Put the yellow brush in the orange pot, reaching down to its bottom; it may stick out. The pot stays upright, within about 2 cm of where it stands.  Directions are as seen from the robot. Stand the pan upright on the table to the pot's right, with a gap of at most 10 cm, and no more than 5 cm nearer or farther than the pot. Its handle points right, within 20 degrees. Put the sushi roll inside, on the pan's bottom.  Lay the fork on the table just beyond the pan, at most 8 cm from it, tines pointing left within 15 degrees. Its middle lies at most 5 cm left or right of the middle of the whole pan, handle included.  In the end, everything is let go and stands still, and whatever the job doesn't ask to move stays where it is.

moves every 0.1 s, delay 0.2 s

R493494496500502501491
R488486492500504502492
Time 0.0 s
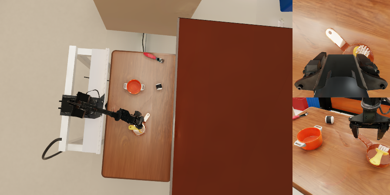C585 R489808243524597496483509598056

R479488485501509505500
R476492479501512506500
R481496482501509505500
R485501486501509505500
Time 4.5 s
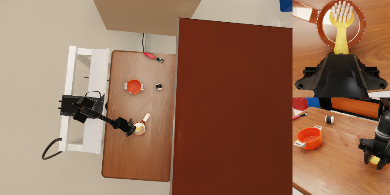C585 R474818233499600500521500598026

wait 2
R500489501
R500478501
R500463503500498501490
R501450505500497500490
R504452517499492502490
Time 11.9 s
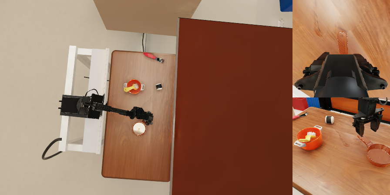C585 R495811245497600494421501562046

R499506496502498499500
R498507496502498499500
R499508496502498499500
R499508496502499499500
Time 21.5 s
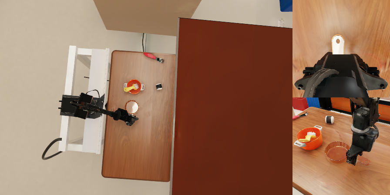C585 R475816246498600500599503488044

R526488532500493499500
R524494532501494500500
R513498522501496502500
R513499523500496502500
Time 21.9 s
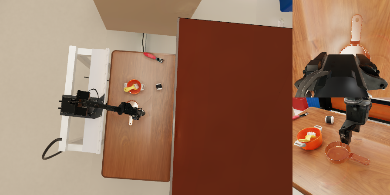C585 R486808256502600499600498494055

R519499528501496501500
R523499533501493501500
R513500523501495502500
R513501524501496502500
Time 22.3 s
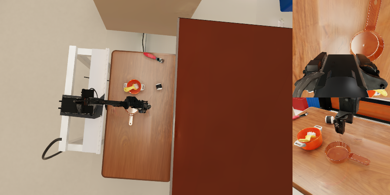C585 R493808263502600499600498498055

R518500528501496502500
R522501534501495502500
R513501525501496502500
R512502524501496502500
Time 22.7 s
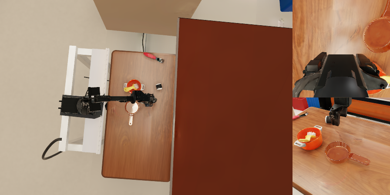C585 R501808271502600499600498503055

R517502528501495502500
R520503531501495501500
R510503522500496502500
R507503518501496502500
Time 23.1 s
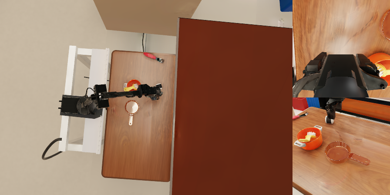C585 R508808280502600499600498509055

R509503518501496502500
R508504519500495502500
R504503516501496502500
R502504513501496502500
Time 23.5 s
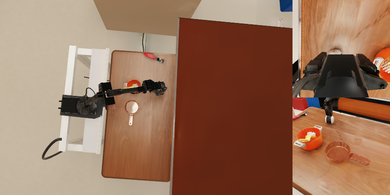C585 R514809286502600499599498513055

R502504511500496502500
R501504511500496502500
R501504511501495502500
R499502509501496502500
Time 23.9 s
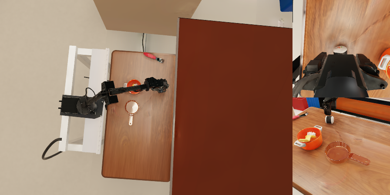C585 R516811289502600499599498516055

R498503508500497502500
R498505508500497502500
R498506508501497502500
R498503507
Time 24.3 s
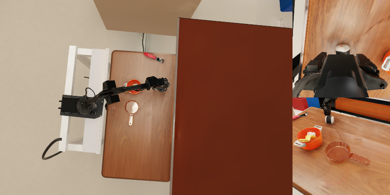C585 R517812290502600499598498520055

R498500506
R498499506
R498499506
R498499506
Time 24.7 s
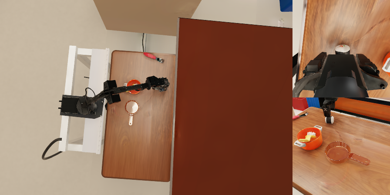C585 R517814290501600499598499520055

R498499506
R498499504
R498500503
hold
hold
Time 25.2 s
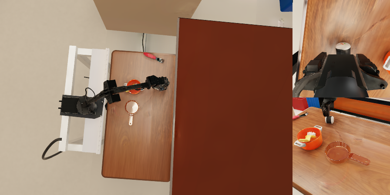C585 R517813292501600500598499521055

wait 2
R500503499
R500506499
R499506498
R499506498
R500506499
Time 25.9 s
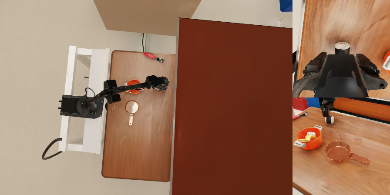C585 R517814292500600500598500522055

R500506498
R501508498
R501509499
R501507499
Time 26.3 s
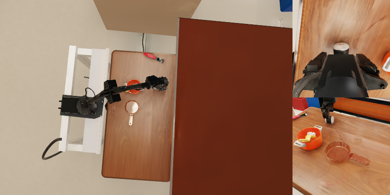C585 R516816292500600500598500522055

R501507499
R502508499
R501507499
R500508499
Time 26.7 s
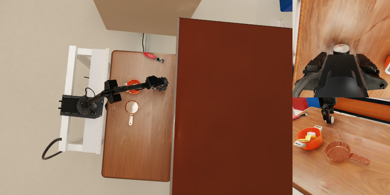C585 R516818292500600500598500522055

R501508499
R501507499
R501505499500500500460
R502502499500500499460
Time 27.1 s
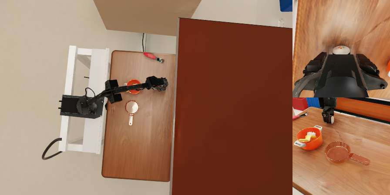C585 R516821292499600500598501522055

R502501499500501499460
R501501499500501499468
R501501499500500499468
R502500499500500499468
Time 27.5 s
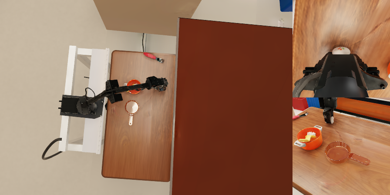C585 R516821292499600500597501522032

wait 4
R500491500
R500481500
R488472491
R476467482
R472471479
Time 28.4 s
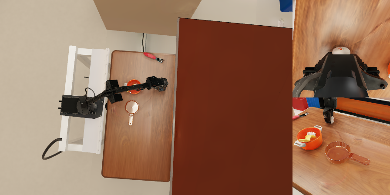C585 R515819291499600500597501523032

R472483475
R472490476
R473492476
R472493476
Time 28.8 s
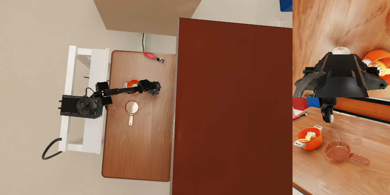C585 R504812285497600500597503523032

R473494475
R473495475
R472496475
R473496476
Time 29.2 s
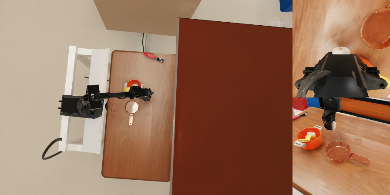C585 R492811275497600500597502523032

R473499476
R474502477
R478502480
R485506486
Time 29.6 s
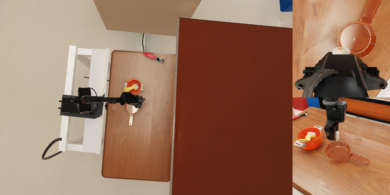C585 R482812268498600501597502523032

R490509490
R492509493
R494505495
R497504497
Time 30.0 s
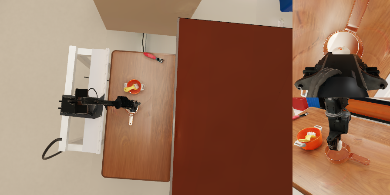C585 R477816263499600501597501523032

R499506497
R498507497
R497507498
R498507498
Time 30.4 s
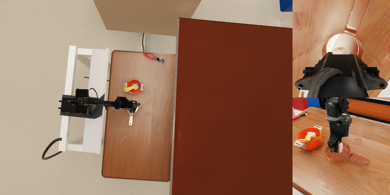C585 R477818263501600500597499523032

R498507498
R498506499
R498503498499500500514
R498501498500500500512
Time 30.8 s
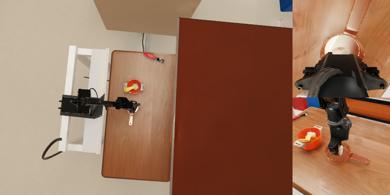C585 R477820263500600500597500523032

R498500498500500501509
R498500499
R498500499
R499500499
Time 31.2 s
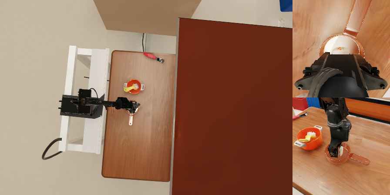C585 R476821262501600500597499523043

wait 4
R499490499
R500479500
R503466506
R506456513500498498500
R512466524500495497500
R514481534499492497500
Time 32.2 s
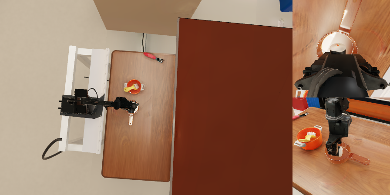C585 R475814263497600501598503522043

R511490537499490499500
R511493538500489500500
R511497538500489501500
R510499538500489501500
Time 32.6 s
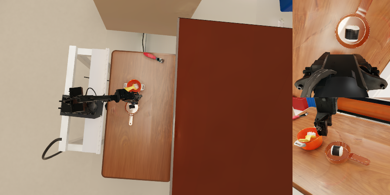C585 R481805276501600500595499532043

R509500538500489501500
R510500539500489501500
R509500538500489501500
R509500538500489501500
